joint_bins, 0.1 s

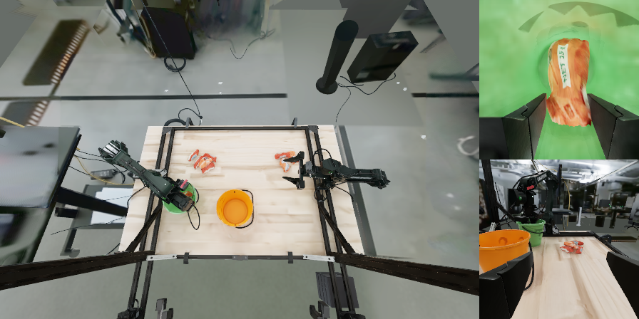R joints -1 0 1 -1 4 -3, 22 -217 195, 10 99 0, 99 -10 4, 80. L joints -33 75 49 -66 0 -92, -107 299 92, 0 2 -100, -52 -85 -2, 41. Camera -287 -14 1044, 39 2 -92, 0 -100 -1

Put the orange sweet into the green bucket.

128 128 128 128 128 128 255 128 128 128 128 128 128 171
